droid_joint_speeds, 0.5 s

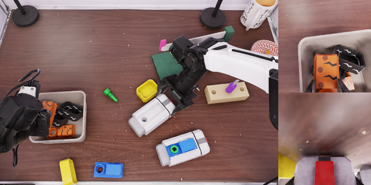R joints 34 127 92 -56 -34 86, 283 -92 39, -33 44 -83, -79 -61 -1, 74. L joints -43 59 34 -35 -22 -33, 221 280 109, 59 -4 -81, -6 -100 0, 30. Camera 3 0 723, 43 0 -90, 0 -100 0

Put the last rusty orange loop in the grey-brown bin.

[0.00, 0.00, 0.00, 0.00, 0.00, 0.00, 0.66, 0.00, -0.01, -0.01, 0.00, 0.00, -0.01, 0.41]
